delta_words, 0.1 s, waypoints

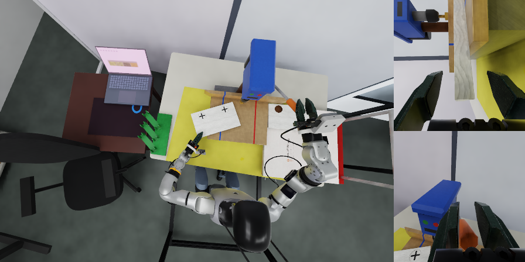R 348 425 153, -9 4 100, 99 -9 9, 20. L 25 784 86, 59 5 80, -3 100 -5, 59. Camera 884, 0 99 13, 100 0 0

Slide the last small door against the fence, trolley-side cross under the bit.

R right 1 down 5 away 3 tipaway 0 close 1 L left 12 up 13 near 25 tipnear 3 ccw 1 open 1
